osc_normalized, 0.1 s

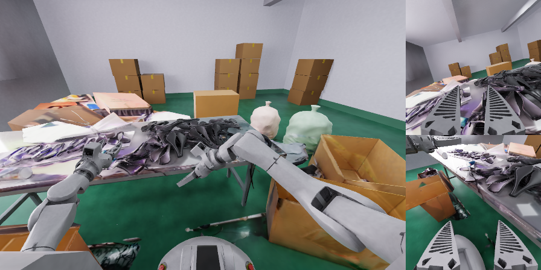R 326 98 93, 32 62 -71, 89 -46 0, 119. L 422 480 227, 100 9 -1, 8 -96 -26, 71. Base. Camera -236 22 614, 89 -1 -46, -1 -100 0

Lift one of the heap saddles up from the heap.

[0.000, 0.000, 0.000, 0.000, 0.000, 0.000, -0.98, 0.000, 0.000, 0.000, 0.000, 0.000, 0.000, -0.17, 0.030, -0.009, -0.003]
